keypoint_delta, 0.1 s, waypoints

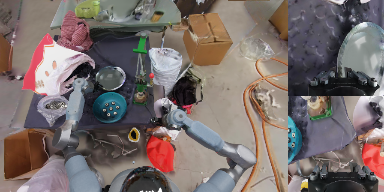R 79 1058 364, -36 91 21, 89 40 -22, 49. L -330 1140 693, 23 85 47, 52 -52 68, 22. Camera 1181, 1 88 48, 100 -1 0

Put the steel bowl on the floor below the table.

R500500500497498501505502499 L497500501487512482510489513
